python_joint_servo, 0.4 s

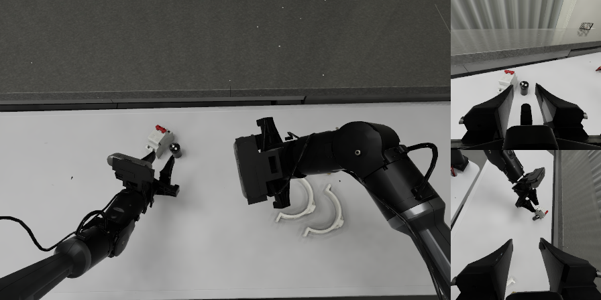R joints 21 95 -84 36 63 -97, 328 -36 240, 20 58 -79, 91 19 38, 46. L joints -21 98 -33 -1 -40 -3, 399 154 97, 88 -28 -38, -30 -95 1, 42. Camera 143 -10 726, 41 2 -91, 1 -100 -2
right.servo_j([0.359, 1.649, -1.469, 0.620, 1.092, -1.696])
right.gripper.move(0.046)
left.servo_j([-0.370, 1.709, -0.570, -0.014, -0.707, -0.060])
left.gripper.move(0.042)

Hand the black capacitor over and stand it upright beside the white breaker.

left.servo_j([-0.373, 1.719, -0.572, -0.022, -0.703, -0.053])
left.gripper.move(0.043)
